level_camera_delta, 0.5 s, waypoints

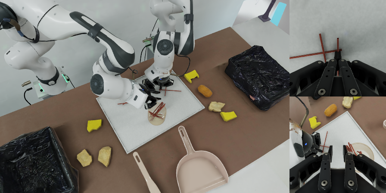R 63 794 487, 66 69 30, 10 32 -94, 27. L 96 935 634, 3 99 10, -97 0 26, 2. Camera 961, 0 85 52, 100 0 0

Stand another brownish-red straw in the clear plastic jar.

R480498516519541536501 L510445505473505511498
